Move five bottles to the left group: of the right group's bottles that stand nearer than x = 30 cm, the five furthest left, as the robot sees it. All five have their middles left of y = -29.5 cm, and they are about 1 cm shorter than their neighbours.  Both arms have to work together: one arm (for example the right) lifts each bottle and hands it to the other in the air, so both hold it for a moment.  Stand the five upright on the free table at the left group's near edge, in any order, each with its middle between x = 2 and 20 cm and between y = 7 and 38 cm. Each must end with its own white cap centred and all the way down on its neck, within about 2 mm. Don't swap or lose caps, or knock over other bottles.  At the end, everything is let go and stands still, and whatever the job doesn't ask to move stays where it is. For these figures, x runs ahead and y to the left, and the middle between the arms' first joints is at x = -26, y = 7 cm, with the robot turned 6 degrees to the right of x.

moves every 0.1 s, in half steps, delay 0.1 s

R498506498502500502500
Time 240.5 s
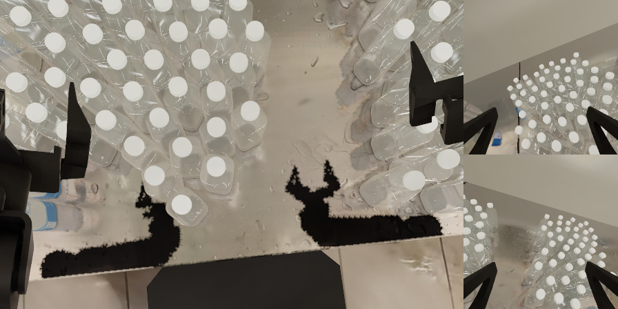C580 R557607299492538592594473520100e631598248 L449606286493535593595532495100e383597224

R494518497502498502500
R485544488506494505500
R480574478507490509500e495540514
R472606461501488510495e486560521
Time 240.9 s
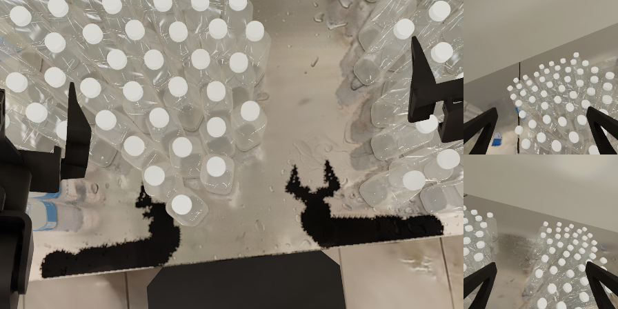C580 R556608299489528595595476518100e630602249 L449606286493535593595532495100e383597224

R473608451503490510495
R467618444497490512493
R462616442497490512500
R462612440495494510493e463646506
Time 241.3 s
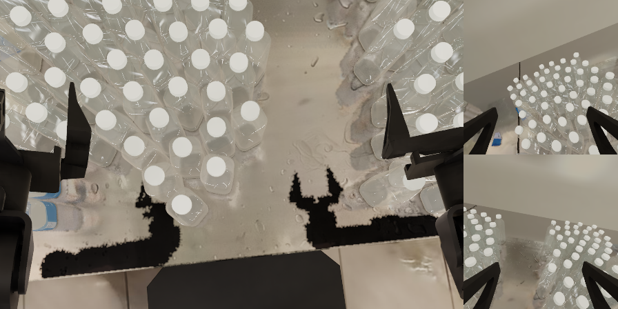C580 R553624291484517597597484518091e627617252 L449606286493535593595532495100e383597224

R470616443491500509495e471676473
R481612450491510513493
R485596448497514512495
R487598448493520513493
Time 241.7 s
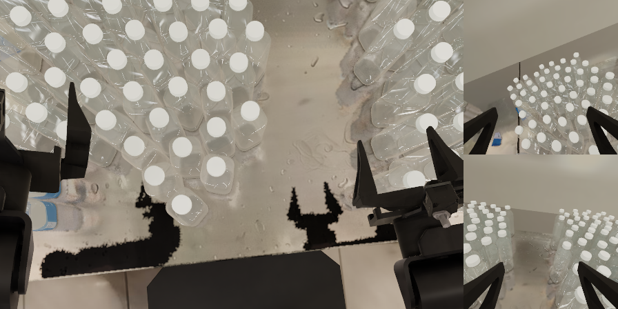C580 R549642278485514598598490517081e621646246 L449606286493535593595532495100e383597224

R491598447493524511495e456662377
R501596448491532511493e450650356
R511592447489538509495
R516584459487544509500
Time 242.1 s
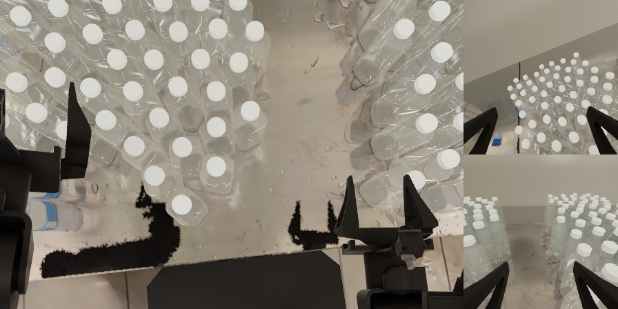C580 R549658267503514599600497498071e613675223 L449606286493535593595532495100e383597224

R522578464487548507500e421590349
R527568473487552505500e409576352
R531568473483552506500
R529544489489546505500
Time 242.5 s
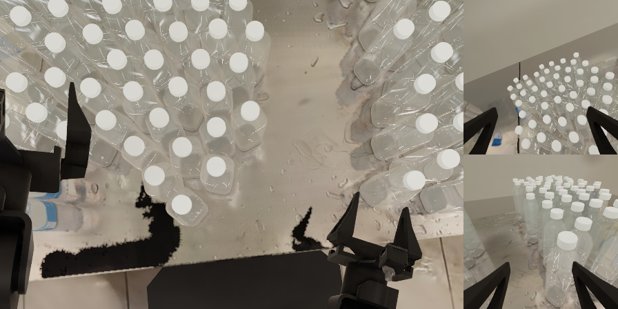C580 R556672260538521590592500461069e597692196 L449606286493535593595532495100e383597224

R527534495492538503500e417528423
R517526494494524503500e432518435
R505530488489514507500
R503516494494506501500
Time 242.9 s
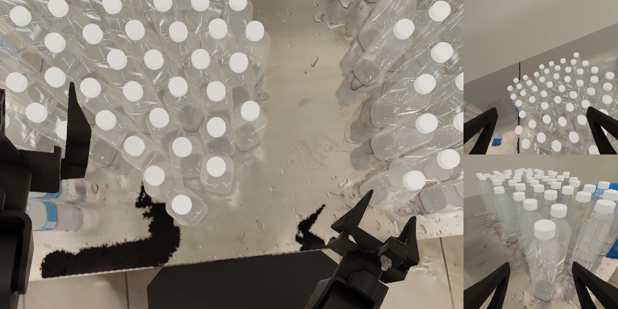C580 R560675260553523582584501445069e585697185 L449606286493535593595532495100e383597224

R498510496
R494510495
R494510495
R496510496
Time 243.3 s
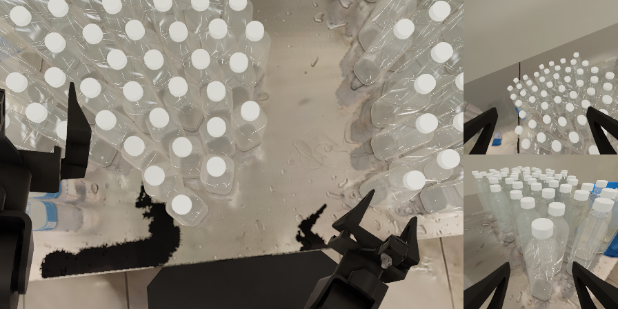C580 R560675260554523581583500444069e584697184 L449606286493535593595532495100e383597224

R498508496
R500506498
hold
hold
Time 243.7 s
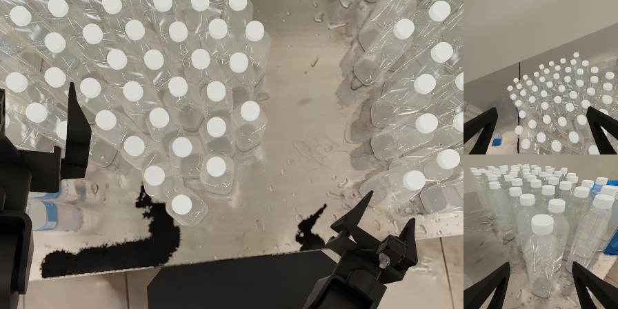C580 R560676260555524580583500444069e584697183 L449606286493535593595532495100e383597224

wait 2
R504502504
R507504507
R520510522
R530514537e521496514 Le502474496
R539516552505498494500e532492525 L502500500e504470498
R541518550 L502498496
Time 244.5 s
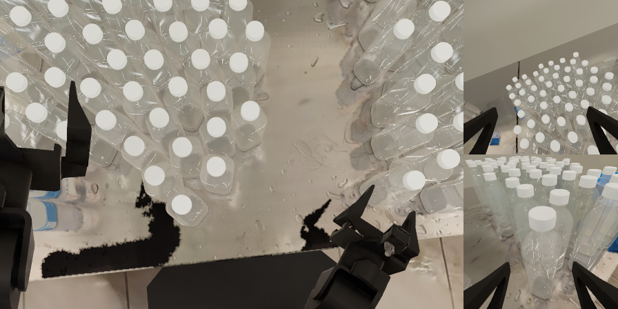C580 R562681263553528580583501444069e586697184 L449606287493535593595531495100e383596224

R532512545505500492500 L523512494506506499500
R524506539505498490500 L539520494513510495500
R510506523 L572554485511520493495e539514566
R504496517503496494500e502500500 L595564478515526491495e555532588
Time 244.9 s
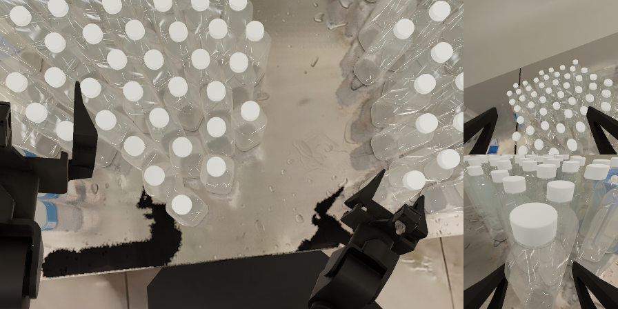C580 R568686269555527579582500443069e591695189 L452606286496525597595530496098e386597227

R501490512504498498469e491504491 L604580464511530493492
R504492502502502502469 L601590460507530491495
R498494498502500502483 L591592455505532492492e547626549
R498492498502500500491 L587592455501532490495e538646520
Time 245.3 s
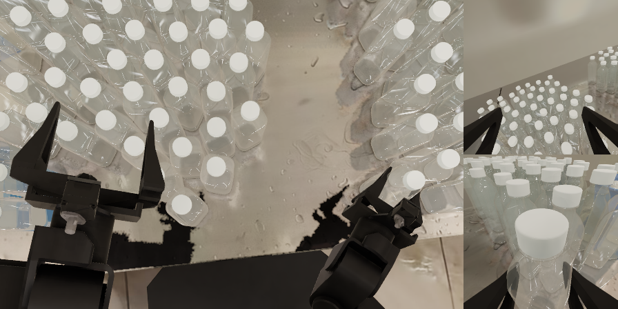C580 R568685271555525580582499443048e590695189 L471617279516508598595526482088e396610242

R495480493502498500491e477506473 L572590447500528484493
R491470487502498500491e465510464 L576580443501530486495
R483454472503498506490 L573588439497530490492
R473434471508494503490 L569598437493530491495e527604473
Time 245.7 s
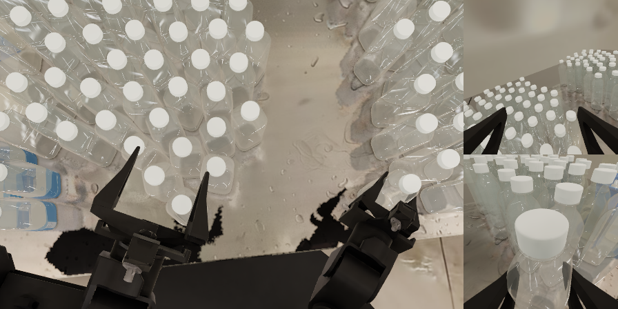C580 R566684269554527580584496445047e587696184 L485633269536501593592518465077e403636243

R457432469508478505490 L562602440491528493500e516596457
R441438470507462507490 L548604445489522493500
R426450474508442505490 L545606452492520497500
R427458483508432501490 L543612452492518499500e505562450
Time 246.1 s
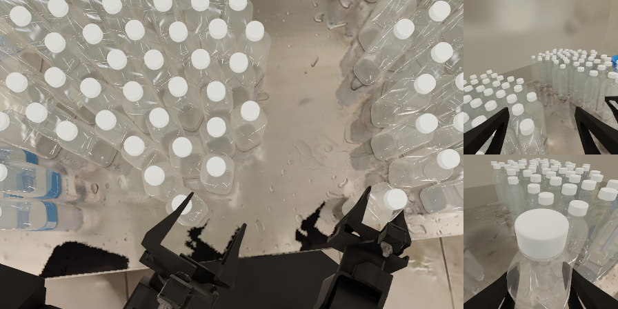C580 R555676263537529589592500462047e587696180 L497650257553499585584510447073e406654235

R427466485508430497490 L541624454488516501500e500564440
R421466488510430501490 L526626466486510499500
R418464494512428501490e594444624 L516614482492506503500
R424462494512428501490e587434634 L509612489491502505500
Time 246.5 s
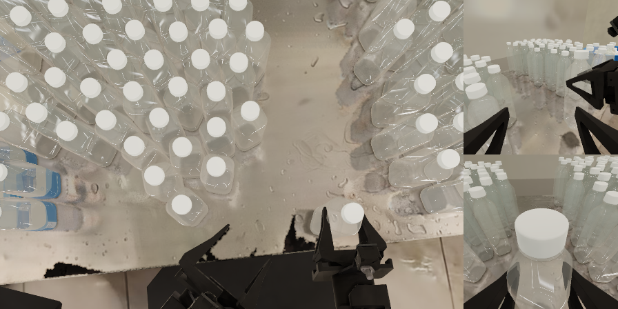C580 R538676259490531595599500511047e605688191 L507671246565503576576502435073e407665225

R424464492512430501490 L505596492491500505500
R427464490510434503490 L500578500495498506500
R435466491510440505490 L499544506
R450462499512450503490 L499526506
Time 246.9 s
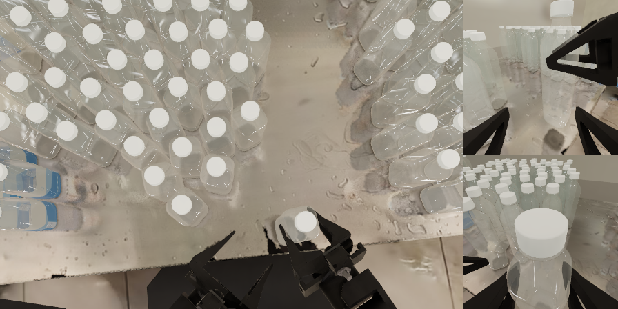C580 R521676255445530578582502557047e618677211 L508686244566507575575500434073e407669220

R468468501510466501490 L502510504
R478468504510478503490 L502508504
R490478503506488503490 L502508504
R501478508508496503490 L502508502
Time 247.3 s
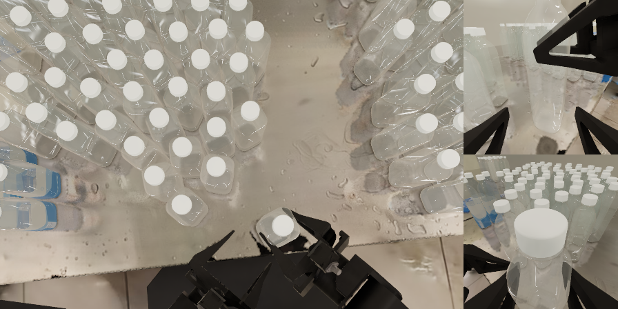C580 R514674254429529564567501574047e622670220 L508688245565508575576500434073e408670220

R503480508508498503490 L502504502
R503482508506498503490
R501482506506498503490
R503482508508498501490
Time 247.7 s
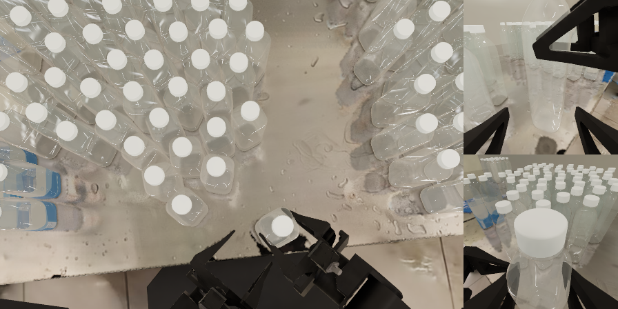C580 R514674254428528564567501575047e622669220 L508689244565508576576500435073e408670220

R501484506
R500488502
R498492498
R498492498
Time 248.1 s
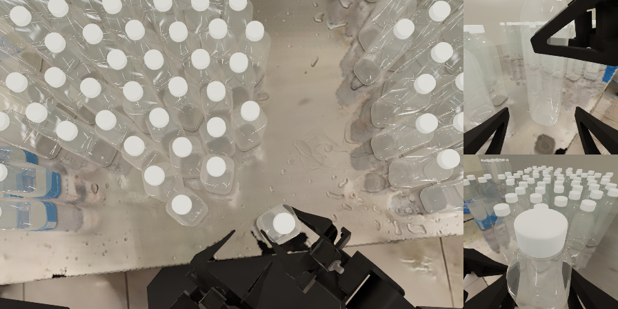C580 R514672255428527564566499575047e623668221 L508689245565508575576500435073e408670220

R498494498
R500496500
hold
hold
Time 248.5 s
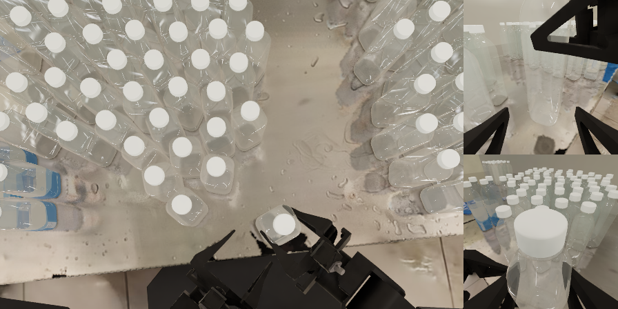C580 R514672255428526564566500575047e623668221 L508689245565508575576500435073e409670221

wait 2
L509500509
L518500518
L538496540
L550496557
L544488557
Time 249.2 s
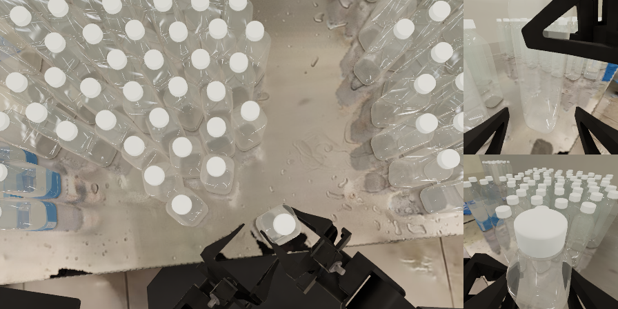C580 R514672255428526564566499575047e623668221 L514690249566510575575500434073e412671224

L532490543
L510500523
L501498512
L497496506500500500464
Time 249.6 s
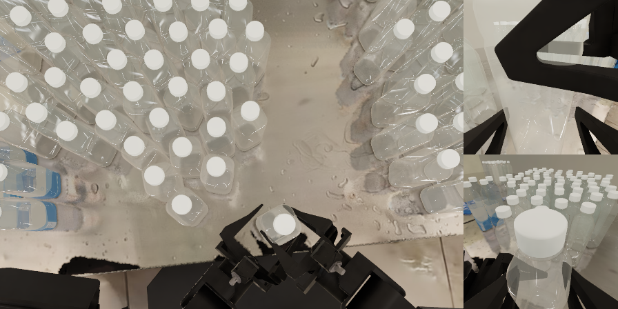C580 R514672255428526564566499575047e623668221 L519689255566508575575500434073e418672229

L497496506500500500464
L495494508500498498479
L496494504500498498489
L496498504500498500490
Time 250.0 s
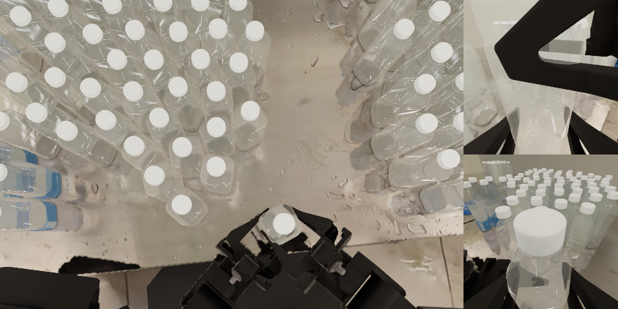C580 R514671255428526564566499575047e623668221 L520689255566508575575500434049e418671229

L496496504500500500490
L496496502
L498498502
R498502498498500500521
R500502498498500500521
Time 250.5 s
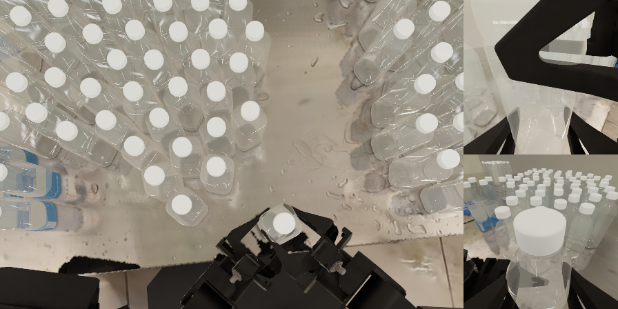C580 R514671255428525564566499575049e623668222 L520689255566509575575500434049e418671229

R505502494498500500514
R511510493
R528512481
R543512470
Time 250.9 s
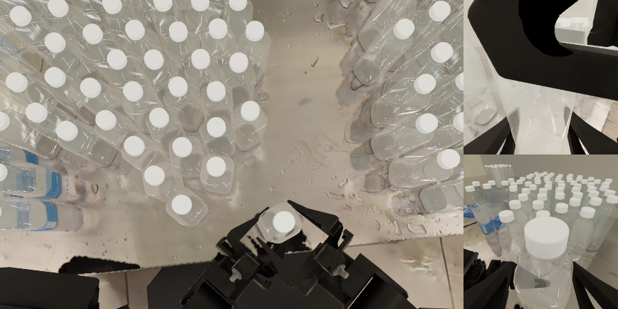C580 R515669254427523564566499575066e624667221 L519690256566509575575500434049e418671229

R550522463494506495500 L494498495500498500490
R546522464494510495500 L489498493
R538524484490522497500 L466496476500492498490
R536524502490534497500 L446496460500488498490
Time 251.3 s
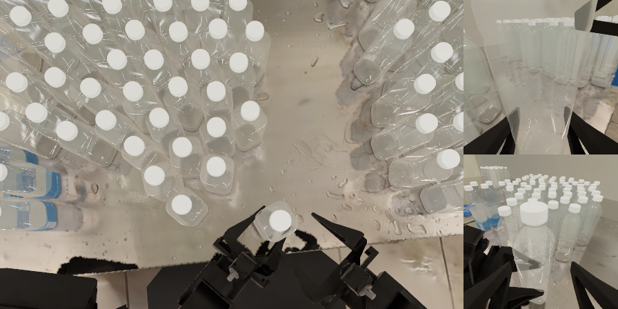C580 R524669250431522569571497571066e629664214 L517690256563509577577501437049e416671228

R528522517492544499500 L424502442496482498490
R522522524491552505500 L406502440496476498490
R525526533493558505500 L397506445494472497490
R533536535494560501500 L392508455496468498490
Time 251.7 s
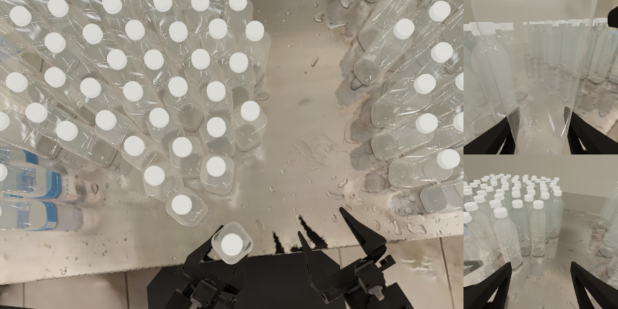C580 R532668255458522588590498544066e621675207 L499691248549508587587501451049e408673215

R534538538492560499493 L390508473498462498490
R536538540492560499493 L387510486498458498490
R538536542492562501494 L387510503500456498490
R538540540492562501500 L386510512500454500490
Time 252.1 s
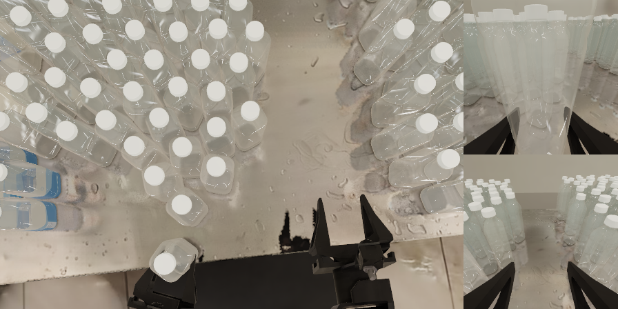C580 R540669264498521598600499503058e603689198 L476694243523509597597500477049e398672196

R540540540492562501500 L387508525502454500490e480492418
R542540540490560501500 L388510533502454500490e488494424
R542540540490560501500 L385516543502456502490
R542536542492562501500 L393518547502460502490
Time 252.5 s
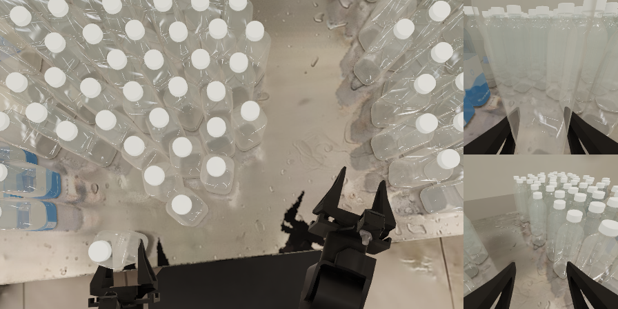C580 R551672272543522588590500456056e578698193 L450698249486511598599499514049e394670181

R538532546492558503500 L408508559504468502490
R535528548492556503500 L423506563504474502490
R532528539494548503500 L450508561502484500490
R525532535492540503500 L468504561504490500490
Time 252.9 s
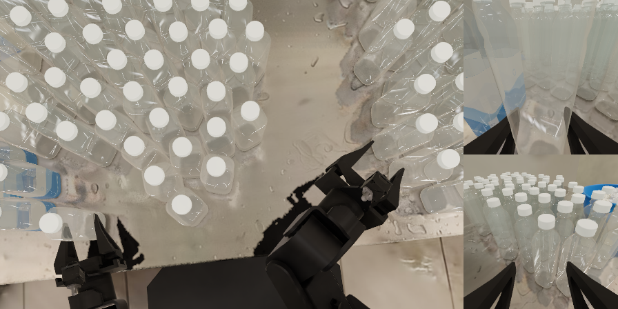C580 R559673279570522568569502428056e560700196 L434700258469511595595501531049e393669179

R517526526492530501500 L485506545504494500490
R508526519492522503500 L495514532
R501520510494510503500e486496519 L502518518
R495520506494504503500e499498510 L503516512
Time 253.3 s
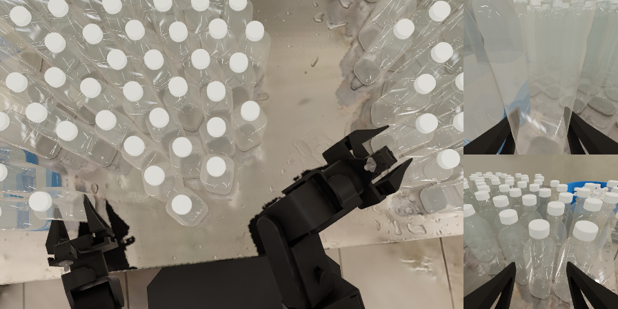C580 R563675283582524552554501416056e550699201 L430702265466509594594501534049e394669182

R498512504 L505508509
R497512506 L505506507
R498512504 L507504507
R498512504 L508504505
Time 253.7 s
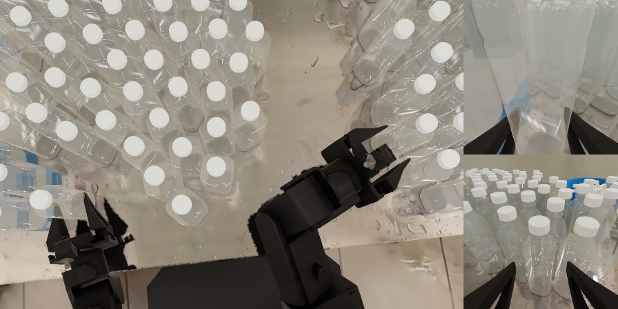C580 R563675283582525551553501415056e550698202 L429703265466509594594501534049e394670182

R498512504 L508504505e511512495
R498508504 L508504505
R500506502 L506504501
L502502498
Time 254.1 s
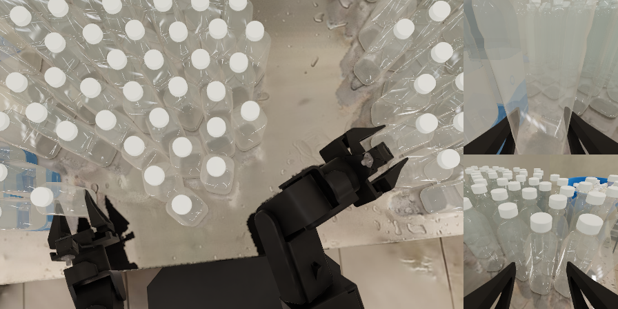C580 R562676284582525551553500415056e550698203 L430703267466508594594500534049e395671182

L502504498
hold
hold
R506502503 L502502498500500498519
R512504505 L502502498500500498518
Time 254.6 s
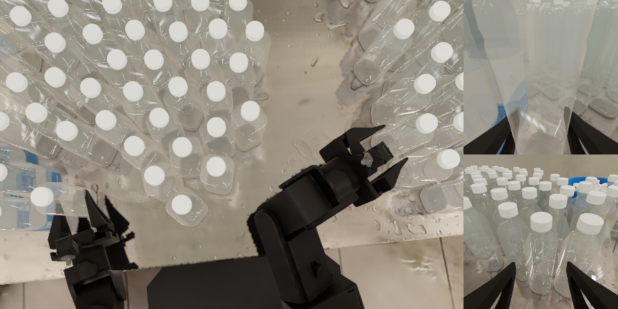C580 R563677284582525551553499415056e550698203 L430703267466508594594500534051e395671181

R527512515 L505502490498500500513
R538516524 L508502485
R547520529 L515502467
R549526531 L523502452
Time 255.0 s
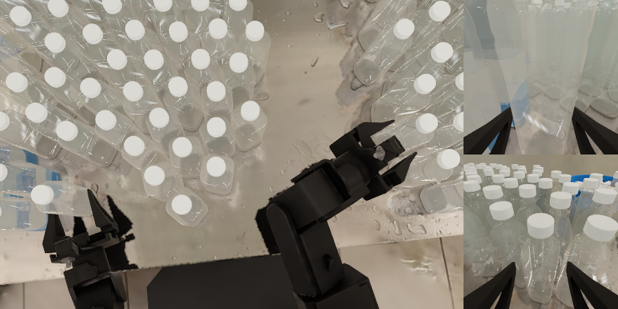C580 R568680287582526551553500415056e557698206 L430703265465507593594501535066e396671180

R538524524 L534504443498506496500
R522520518e521498508 L540502444498508496500
R503514510e498500500 L551496453498514498500
R496510500 L560492460496522498500
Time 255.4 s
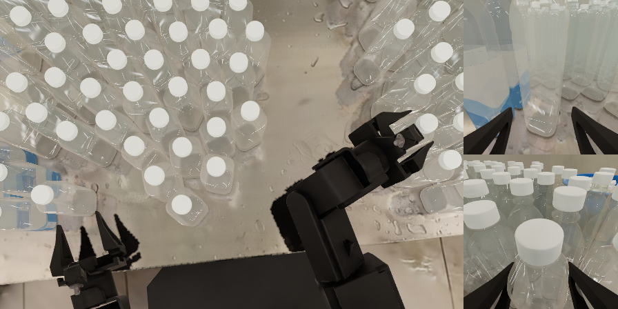C580 R576684292583525551553499415056e565698209 L435703255468507594595501532066e396672175

R494504497500500502482 L572486463496530496500
R494504497500500502482 L576482464498534498500
R494502499500500502490 L576480466498536502500
R492500499500500502491 L579478472498538502500
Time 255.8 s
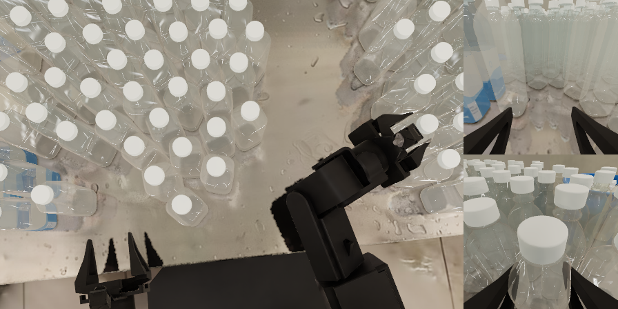C580 R576684292583524551553499415048e565698209 L450701248487508599599500513066e396672176

R488488495500500502491 L579476476500538500500e491490529
R483478490 L577478476498538500500e493492529
R466460478502496504490 L577484476496538500500
R455446467506490505490 L578478482500538500500
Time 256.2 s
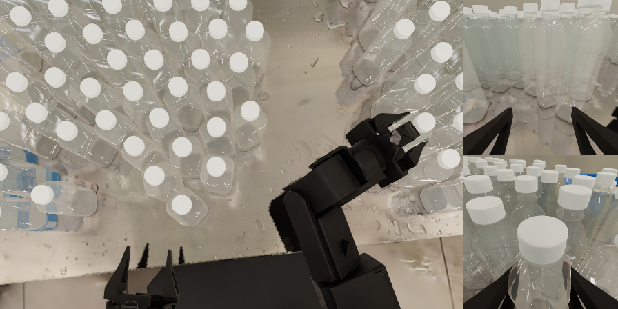C580 R574683292582525551554497416047e563698208 L468696243513508599599499487066e396672182

R444444454508476505490 L576480488500538502500
R435450449506462503490 L582482488498538502500
R427456446506444503490 L583480494500536500505
R435462449508434503490 L589480497500536496505
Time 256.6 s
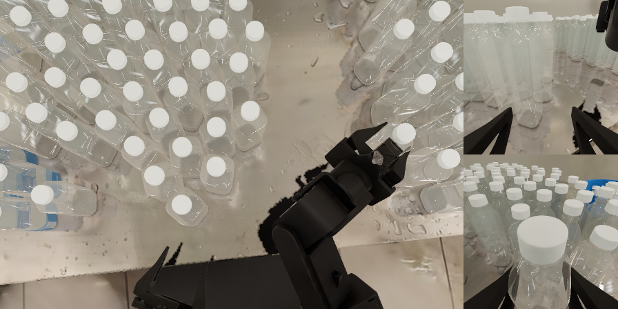C580 R561675286569528567570498429047e562699201 L484693241539509592592501461067e397672191

R443466444510432499490 L586480503500534496505
R437474443508430501490 L580484508500530498500
R429476445506428501490 L565486515502524500500
R431478445506428501490 L555492516502520500500
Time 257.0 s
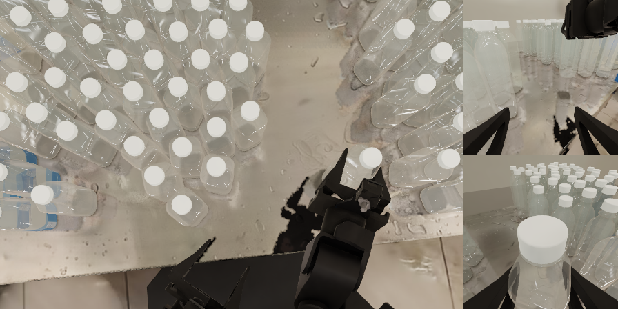C580 R547674277529528592595499470047e584697197 L501690242558508581581499442072e401673201

R433478443506428503490 L535500512500514500500
R433478443504428502490 L521508510500508502500
R433474445506428503490 L510510503
R432462453510430505490 L506510501
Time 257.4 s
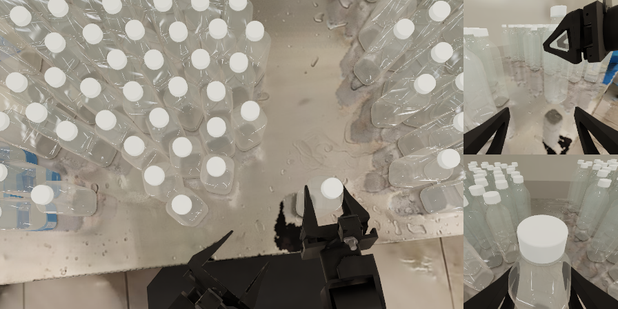C580 R532676267479530593598499522047e606687202 L508687245565507576576500435072e404673207

R438462455508434505490e573428576 L502510498
R442466456506436505490e561430575 L502510498
R453466465508448503490 L502508498
R466468474508462505490 L502508498
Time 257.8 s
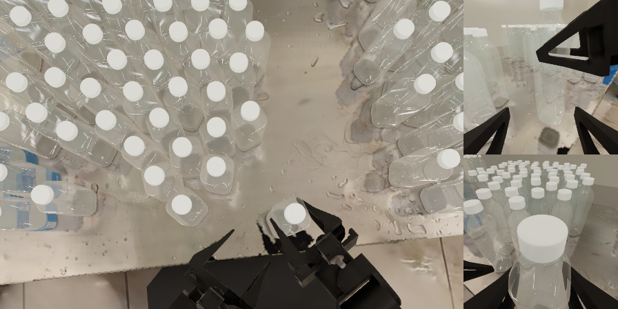C580 R518675258436529571574499567047e620674215 L508688245565507576576500435072e404674208

R476472481503476506490 L502506500
R491474491506490505490
R495476493504494504490
R497476494504496504490
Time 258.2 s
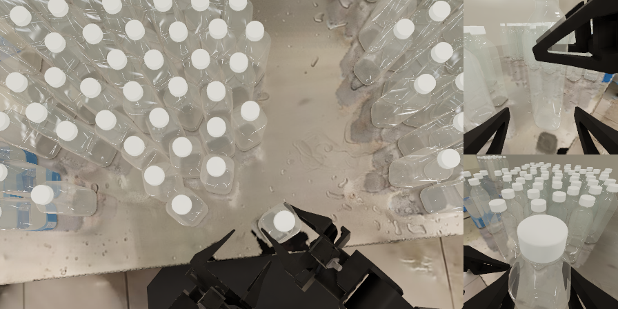C580 R515674256429528565567500574047e623670219 L508689245565507575576500435072e404674208

R498476496504498504490
R497476494504498504490
R497476494504498504490
R496480496504498504490
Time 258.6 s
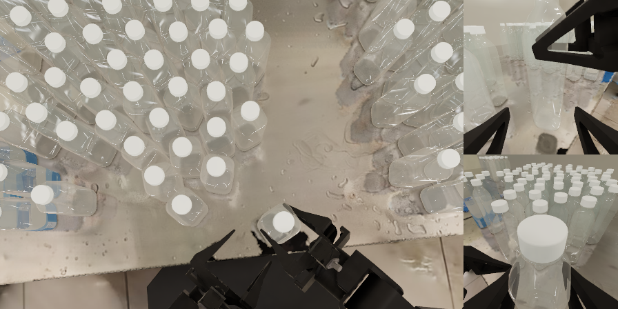C580 R514673255429528564567500575047e623670219 L508689245565507575576500435072e405674208

R498488498
R500494500
hold
hold
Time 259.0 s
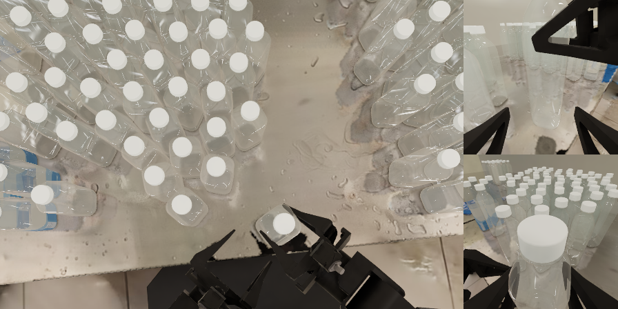C580 R514672255428526564566500575047e623670219 L508689245565507575576500434072e405674208

hold
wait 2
L509500509
L518500518
L538496540
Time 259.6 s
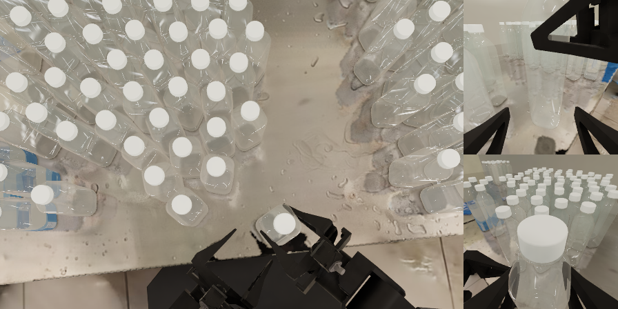C580 R514671255428526564566500575047e623669219 L509689245566508575575500434072e406674210

L550496557
L544492557
L530494545
L508502523
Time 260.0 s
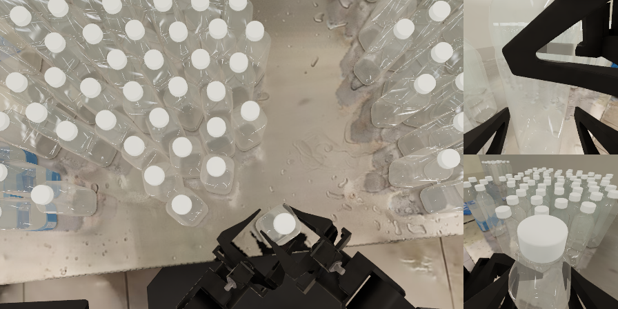C580 R514671255428526564566500575047e623669219 L519689253566508574575499433072e414677216

L497498514
L493496507500498500466
L493496507500498500466
L493494507502498500480
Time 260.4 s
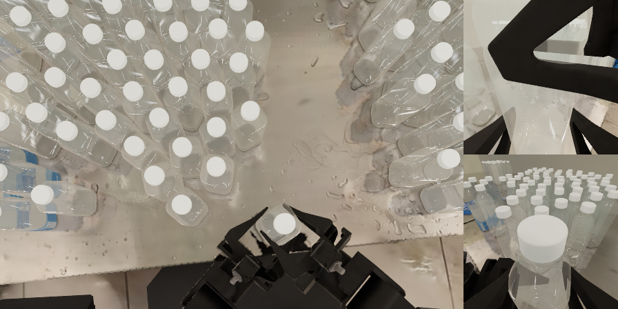C580 R514671255428526564566500575047e623669219 L520690255566509574575500434054e415677218

L495494506502498500489
L495496506500498500489
L495496506500498500489
L496496504
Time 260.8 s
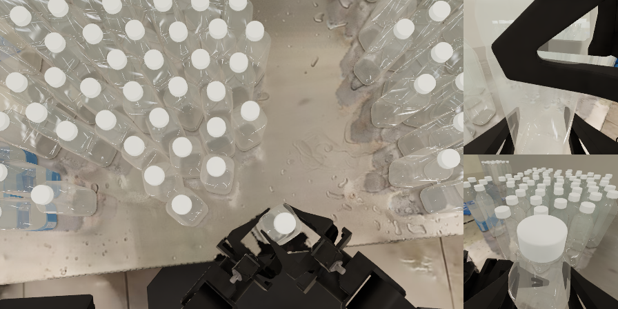C580 R514671255428526564566500575047e623669219 L520690255566509574575500434049e415677218

L496498504
R500500498500500500520 L496498504
R500500498500500500520 L496498504
R505504492498500500514 L500496502
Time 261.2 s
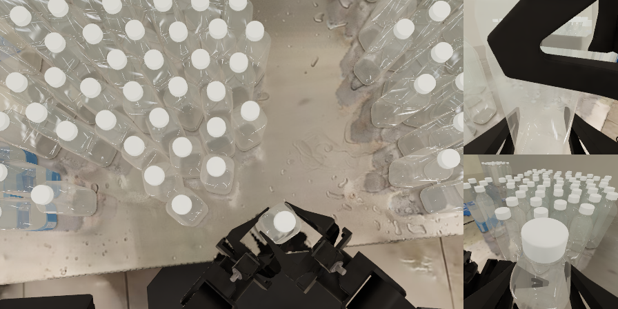C580 R514670255428525564566500575058e623669219 L519690256565510575575500434049e415677218

R511512493 L502494496
R528516479 L502496496
R541516468 L502496496
R550524459493504493500 L497496494
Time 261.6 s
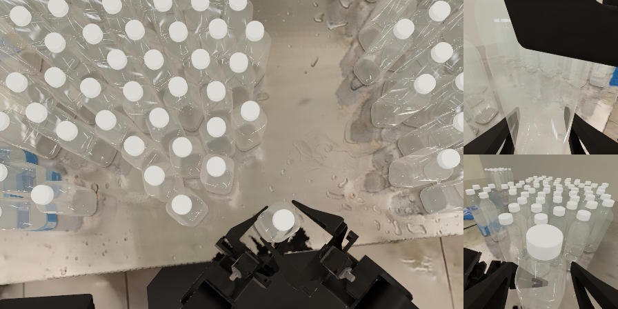C580 R518668253427522565566499575066e626667217 L519690256565510575576500435049e415677217

R548524461492508495500 L491496491500498498490
R545522476492522497500 L464498474500492498490
R545528491492532497500 L442498460500488500490
R542528498490542501500 L417508443496482502490
